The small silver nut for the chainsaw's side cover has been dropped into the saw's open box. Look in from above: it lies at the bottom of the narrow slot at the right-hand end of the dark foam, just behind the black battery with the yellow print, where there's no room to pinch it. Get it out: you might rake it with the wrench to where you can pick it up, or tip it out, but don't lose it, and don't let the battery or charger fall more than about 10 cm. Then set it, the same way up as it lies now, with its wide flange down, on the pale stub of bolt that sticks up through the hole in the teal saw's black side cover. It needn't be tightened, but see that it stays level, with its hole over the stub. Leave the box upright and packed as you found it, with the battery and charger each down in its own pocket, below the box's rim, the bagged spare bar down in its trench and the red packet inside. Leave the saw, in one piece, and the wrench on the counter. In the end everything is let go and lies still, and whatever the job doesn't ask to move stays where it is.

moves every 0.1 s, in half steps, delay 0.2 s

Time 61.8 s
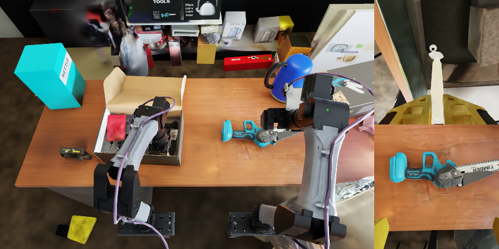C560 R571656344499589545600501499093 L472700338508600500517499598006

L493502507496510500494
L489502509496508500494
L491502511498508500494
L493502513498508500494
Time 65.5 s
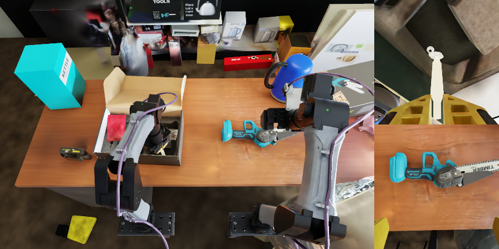C560 R571656344499589545600501499093 L467700339508600495565499576006

L490500499
L490500499
L490500499
L490500499
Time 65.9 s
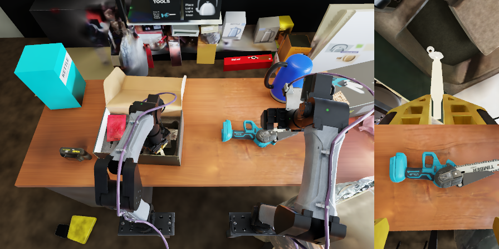C560 R571656344499589545600501499093 L467700339507600495566499575006

L492500499
L492500499
L492500499
hold
hold
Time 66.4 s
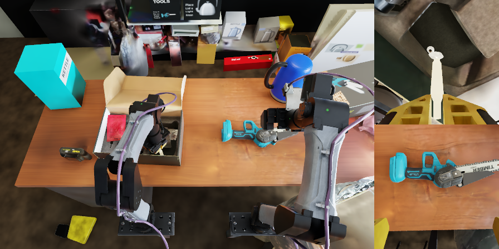C560 R571656344499589545600501499093 L466700339505600495567500575006

L504498498
L504498498
L504500498
L504498498
L504498498
L504500498
L504500498
L504498498
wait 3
L506500498502524500494
L510500499502548500494
L512500497504590502494
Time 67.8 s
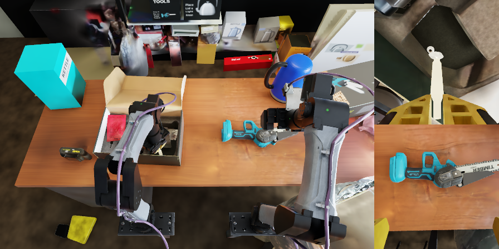C560 R571656344499589545600501499093 L465700339504600495567501574006

L516500495508624503494
L513500491508626503494
L505500488510616503494
L499502492508580503494
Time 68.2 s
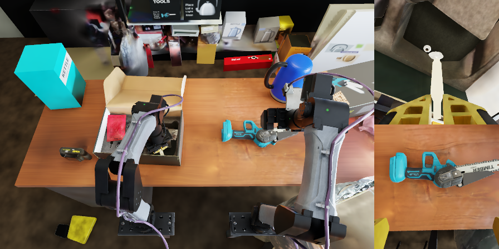C560 R571656344499589545600501499093 L468700338504600495590499543006

L495504490506550503494
L493506493504526504494
L491506493502514504494
L488506497500508506494
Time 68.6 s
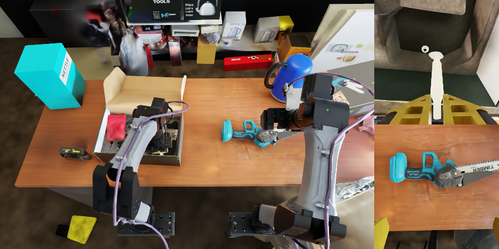C560 R571656344499589545600501499093 L469699335503600497600497506006

L484506497500506506494
L480506498498504506494
L478506500498504504494
L472506500
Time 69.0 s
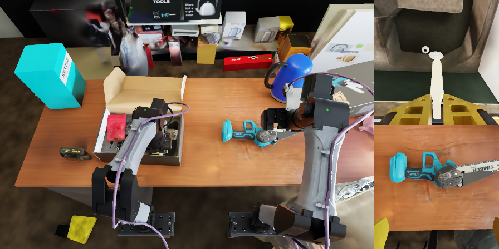C560 R571656344499589545600501499093 L469699335503600498600497502006

L472506500
L474506500
L478506500
L482506499
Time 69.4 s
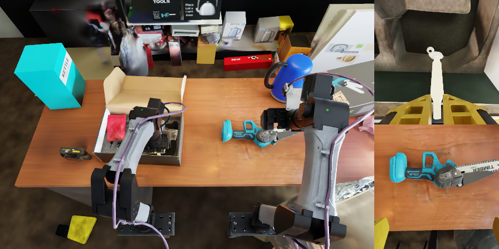C560 R571656344499589545600501499093 L466699335503600498600497501006

L482506499
L484506499
L486506499
L486508499
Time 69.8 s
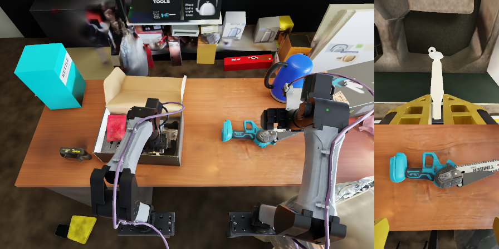C560 R571656344499589545600501499093 L465699335503600498600497500006

L488508499
L488508499
L490506499
L490506499
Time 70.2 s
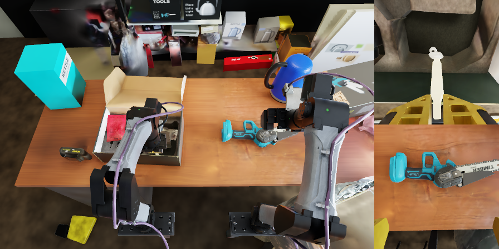C560 R571656344499589545600501499093 L465699336503600498600497500006

L492506499
L492506499
L494506498
L498500500
L504494502496498504494
L512494501496492504494
L518494503496488504494
L522496502496486504494
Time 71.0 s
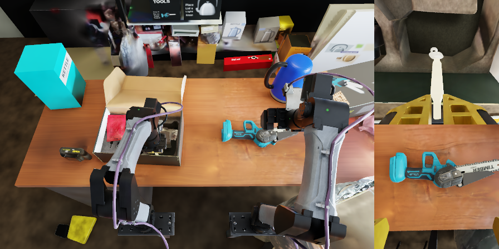C560 R571656344499589545600501499093 L464699336503600498600497500006

L526500500494486502494
L526502500494490498494
L524506498494492497494
L522508496494496497494
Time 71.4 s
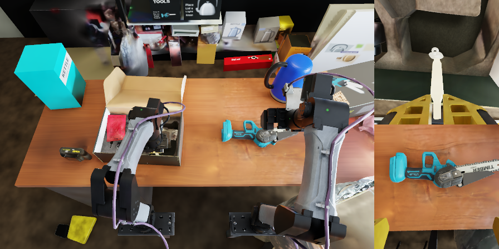C560 R571656344499589545600501499093 L465699336500600499600500505006

L522508496494498497494
L522510496494498495494
L522510496494498495494
L522510496494498495494
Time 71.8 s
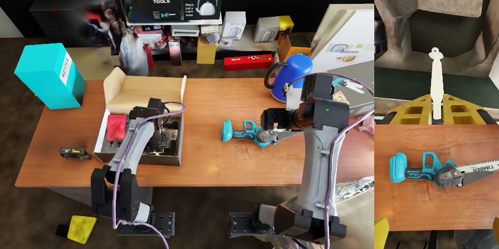C560 R571656344499589545600501499093 L465699336499600499600501507006

L522510496494498495494
L522510496494498495494
L520510496494500495494
L518508497494500495494
L518508497494500495494
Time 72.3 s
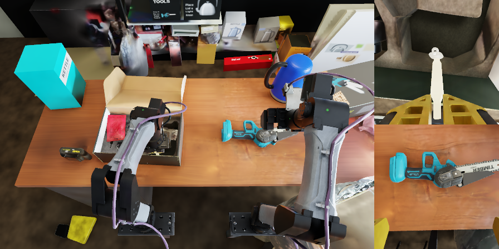C560 R571656344499589545600501499093 L465699336498600499600502508006

L518508497494500495494
L518508497494500495494
L518508497495500492494
L516508497493500493494
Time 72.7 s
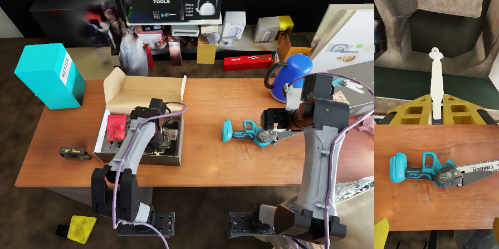C560 R571656344499589545600501499093 L465699336498600499600502508006

L506502500493500493494
L496494502493500493494
L498490504493502493494
L500486502493502493494
L504486502496502494494
L508486499
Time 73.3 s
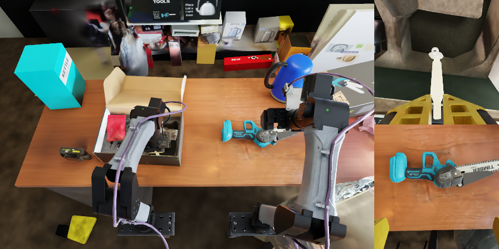C560 R571656344499589545600501499093 L465699336498600498600502508006

L516486499
L522488498
L522488498
L524488496
L524490496
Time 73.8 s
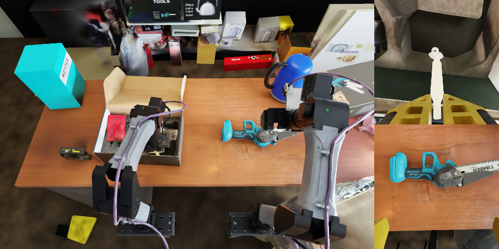C560 R571656344499589545600501499093 L465699336498600497600502508006

L522492496498500494494
L518496497498500494494
L516498497498500494494
L514502497498500494494
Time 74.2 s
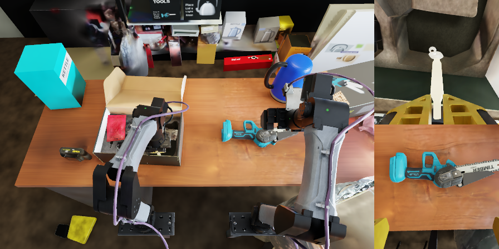C560 R571656344499589545600501499093 L466699336498600497600502507006

L514504495498500494494
L514506495498500494494
L514508495498500494494
L514508495498500494494
L514508495498500494494
L514508495498500494494
L512506495
L508502495
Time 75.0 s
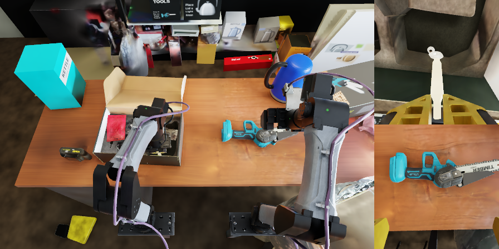C560 R571656344499589545600501499093 L467699336499600497600502507006

L506500498
L506498498
L506498498
L506498498
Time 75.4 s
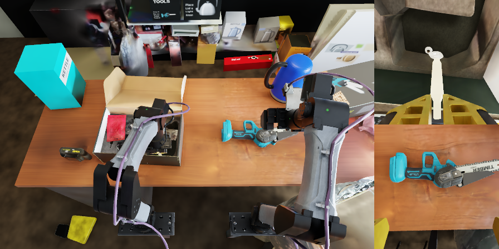C560 R571656344499589545600501499093 L468700335499600497600501508006

L506498498
L506498498
L504498498
L504496498
L504498498
L504498498
L504498498
L504498498
L504498498
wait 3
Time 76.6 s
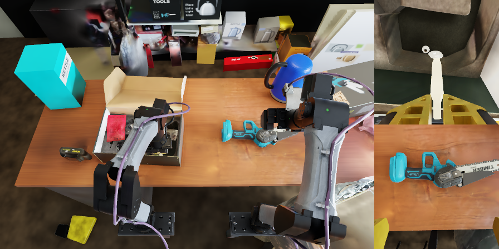C560 R571656344499589545600501499093 L468700335501600496600500508006

L496498500
L496498500
L496498500
L496498500
L496498500
L494498500
L490498501
L488498501
L484498503
L482498503
L480498504
L478498504
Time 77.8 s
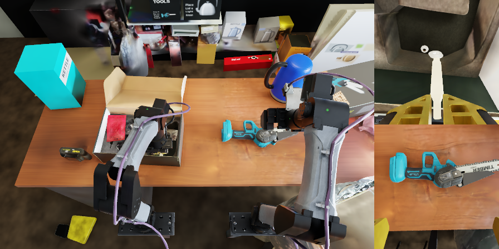C560 R571656344499589545600501499093 L469700335501600496600499508006

L476498506
L474500506
L472500506
L472500506502502506494
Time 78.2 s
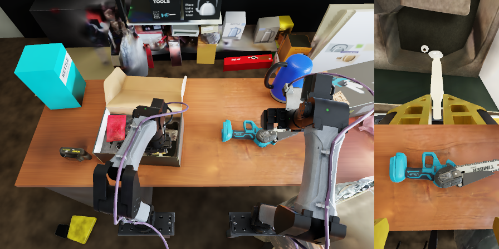C560 R571656344499589545600501499093 L468700335503600495600498508006

L474500506504502506494
L476500506504502506494
L478500506504502506494
L479500508504502506494
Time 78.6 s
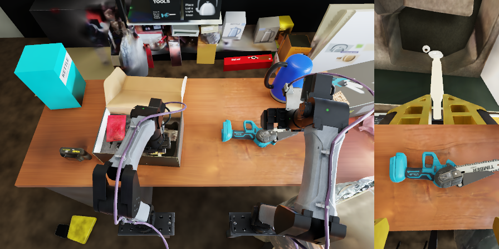C560 R571656344499589545600501499093 L467700335503600495600497508006

L479500508504502506494
L480500506504500506494
L483500507504500506494
L488500505504500506494
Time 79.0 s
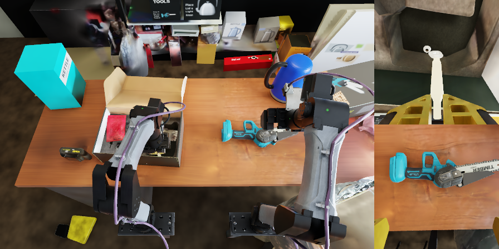C560 R571656344499589545600501499093 L466700335504600495600497508006

L491500507504500506494
L491500507504500506494
L494500504
L496500504
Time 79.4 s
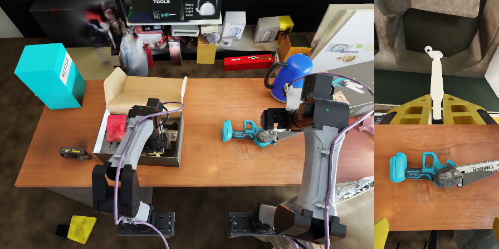C560 R571656344499589545600501499093 L465700335502600495600498508006

L500500504
L502500504
L502500504
L504500504
